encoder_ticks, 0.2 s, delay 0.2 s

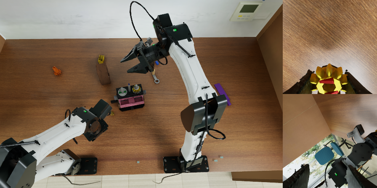R joints 16 110 118 -82 -60 48, 333 2 329, -11 87 -48, -44 -48 -76, 44. L joints -37 73 35 -51 -4 -77, 151 155 43, 6 5 -100, 66 -75 0, 38. Camera -46 -36 878, 43 -2 -90, -2 -100 2
2227,3299,3394,1117,1365,2595,44,1632,2880,2444,1471,1999,1172,38

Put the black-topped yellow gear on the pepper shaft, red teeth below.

2232,3256,3336,1119,1325,2578,45,1588,2709,2454,1491,1944,1248,0
